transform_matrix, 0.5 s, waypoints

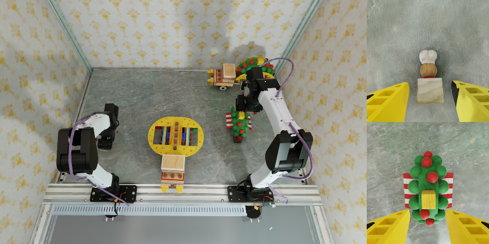R 346 -286 176, 26 -2 -96, -5 -100 1, 44. L 244 383 31, -1 42 -91, 100 3 0, 52. Camera -165 3 954, 49 -1 -87, 0 -100 1
right matrix: 0.963 -0.055 0.263 0.346 -0.051 -0.998 -0.021 -0.286 0.264 0.007 -0.964 0.176; gripper: 0.044
left matrix: -0.026 1.000 -0.010 0.244 0.909 0.028 0.415 0.383 0.415 0.002 -0.910 0.031; gripper: 0.052

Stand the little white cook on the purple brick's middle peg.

right matrix: 0.963 -0.055 0.264 0.346 -0.051 -0.998 -0.021 -0.286 0.265 0.007 -0.964 0.177
left matrix: -0.023 1.000 -0.018 0.243 0.909 0.029 0.415 0.383 0.415 -0.007 -0.910 0.027; gripper: 0.012
